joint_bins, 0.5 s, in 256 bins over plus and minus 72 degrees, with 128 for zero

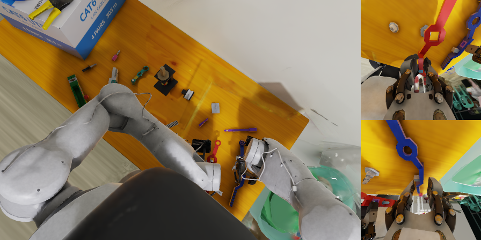R joints 18 -84 -63 -82 59 25 41, 363 -160 57, -15 -13 -98, 31 -95 8, 33. L joints 28 -77 3 -101 -122 53 74, 263 -32 85, 12 -6 -99, 56 -82 12, 12. Camera 182 20 1039, 19 16 -97, 63 -78 0

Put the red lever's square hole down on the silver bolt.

128 128 128 128 128 128 128 73 115 121 140 139 115 121 118 0
